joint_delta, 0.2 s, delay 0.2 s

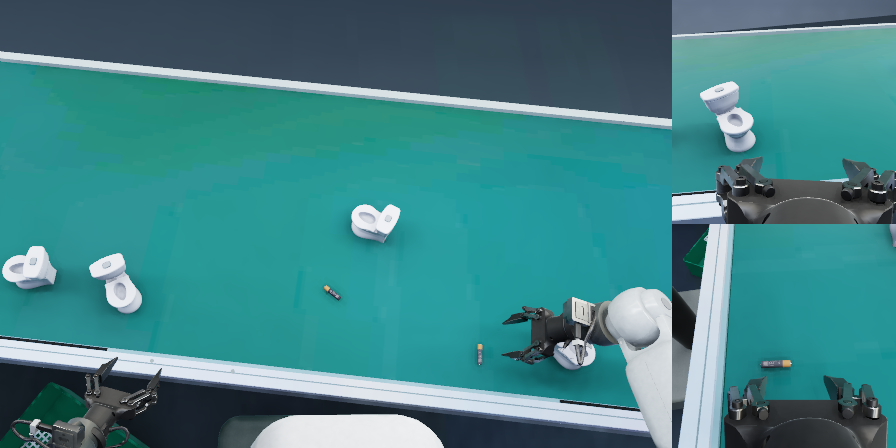R joints 77 -9 -125 94 23 -2 -71, 353 -403 68, 9 47 -88, 99 -16 1, 67. L joints 116 -70 -71 -137 -23 34 31, 294 330 130, 78 -21 -59, -25 -97 0, 89. Camera 62 -19 1262, 42 -3 -91, -2 -100 2

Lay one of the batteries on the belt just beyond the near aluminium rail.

R539459471513463513472499
